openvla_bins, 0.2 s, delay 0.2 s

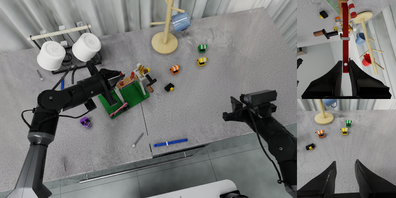R 296 1 630, -16 -51 84, 98 -19 7, 32. L -95 -75 616, 71 -40 58, -54 -84 9, 10. Camera 759, -1 -40 -92

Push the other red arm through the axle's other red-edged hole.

128 128 128 128 128 128 83 127 129 131 128 128 128 0
